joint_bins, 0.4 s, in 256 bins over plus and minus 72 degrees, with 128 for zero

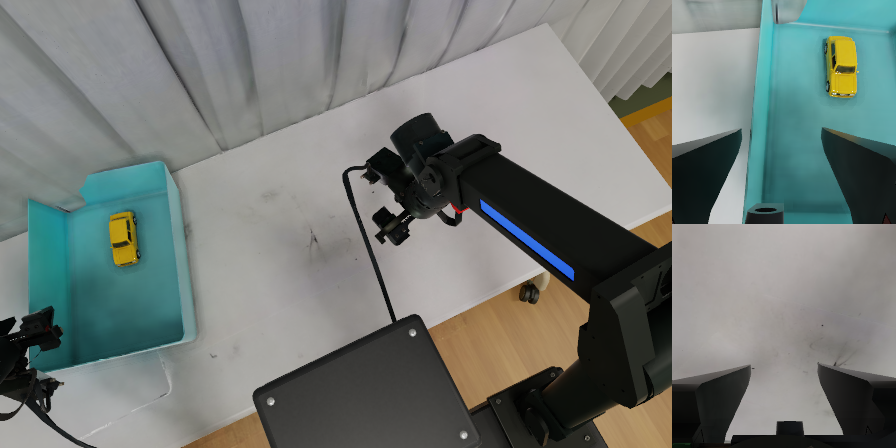R joints 5 108 72 -48 -9 -12, 358 -190 143, 11 14 -98, -31 94 10, 61. L joints 29 116 72 -16 27 -150, 445 415 145, 63 -16 -76, -15 -99 8, 60. Camera 186 7 844, 28 -12 -95, -40 -92 0

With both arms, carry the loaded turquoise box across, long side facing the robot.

128 128 128 128 128 128 181 138 128 121 135 139 133 180
